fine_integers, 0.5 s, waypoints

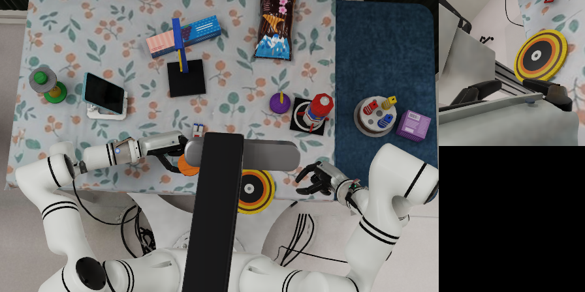R 245 -208 103, -30 86 -42, 73 -7 -68, 26, tips -4 78 129, -2 127 135, -12 91 82, -30 90 78, -49 95 76. L 276 64 111, -70 -71 0, 71 -70 0, 19, tips 15 76 132, 18 119 138, 22 87 83, 39 88 76, 57 95 71. Camera 70 -19 1449, 20 1 -98, 5 -100 0
24520,-20775,10306,-17309,-10230,-2555,2647,-375,7770,12901,-200,12679,13547,-1171,9083,8195,-2980,9017,7813,-4904,9540,7603,27576,6442,11112,17561,7377,-17547,1882,1528,7570,13207,1801,11890,13834,2158,8697,8330,3863,8816,7624,5661,9453,7108

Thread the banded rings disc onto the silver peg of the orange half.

20473,-19984,8306,-17098,-3868,-3492,2391,-375,7770,12901,-200,12680,13547,-1171,9083,8195,-2980,9017,7810,-4904,9540,7601,27475,6358,11142,17555,7397,-17581,0,1533,7543,13215,1801,11878,13829,2153,8698,8318,3863,8816,7623,5662,9453,7110
